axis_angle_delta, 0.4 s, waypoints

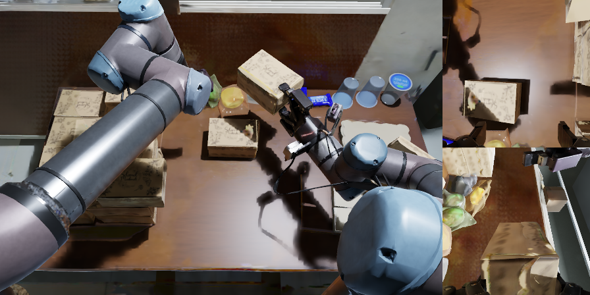R 612 -149 217, 86 51 5, -3 -4 100, 73. L 581 89 217, 0 -24 -97, 0 97 -24, 87. Camera 43 11 947, 49 -1 -87, 0 -100 1

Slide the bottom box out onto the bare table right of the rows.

right position: 0.0 0.0 0.0; rotation: 0.09 -0.65 0.75 0.1; gripper: 7.3
left position: 1.5 7.3 1.5; rotation: -0.10 0.35 0.93 18.4; gripper: 8.8
